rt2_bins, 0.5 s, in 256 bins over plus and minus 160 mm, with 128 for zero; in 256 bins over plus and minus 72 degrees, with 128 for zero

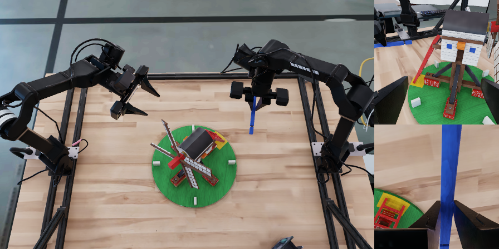R 173 -206 120, -24 5 -97, -19 -98 0, 11. L 142 141 216, -45 -85 -27, -89 46 0, 70. Camera -297 26 1022, 41 0 -91, -1 -100 -1

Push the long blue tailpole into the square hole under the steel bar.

0 113 175 161 128 128 76 255 128 128 128 128 128 128 31
